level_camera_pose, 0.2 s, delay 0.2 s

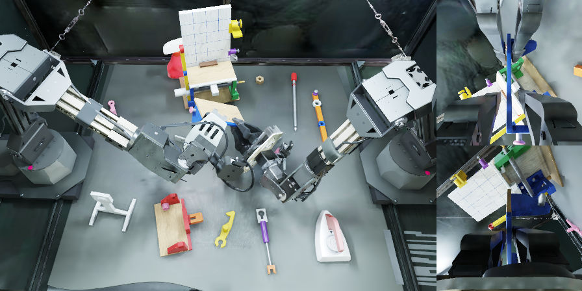R 36 677 502, -52 -8 85, -51 83 -23, 6. L -13 642 484, 33 44 83, -51 83 -24, 21. Camera 810, -1 84 54, 100 1 0
R509669375448492585449583477006 L497661371533544583449583476021

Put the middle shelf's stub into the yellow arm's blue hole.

R513666386450473583463592508000 L497661371533544583449583476045
